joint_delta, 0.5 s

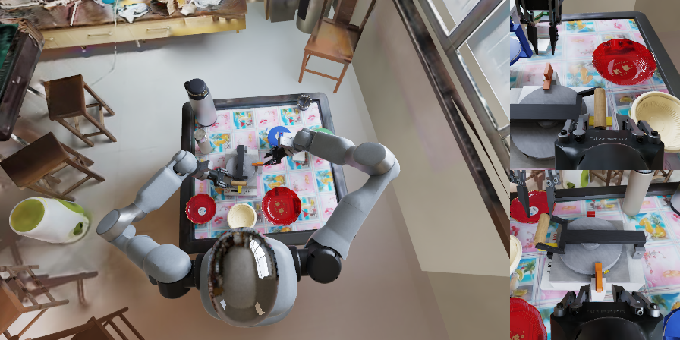R joints -140 -54 66 87 72 -2 -34, 499 -112 167, 6 57 -82, 99 -11 0, 34. L joints 24 -37 27 -100 -19 26 65, 392 57 171, -9 -64 -76, -99 12 2, 45. Camera 19 -27 1361, 34 -2 -94, -8 -100 0

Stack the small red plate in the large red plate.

R500500500500500500500502 L524593502403544462470480
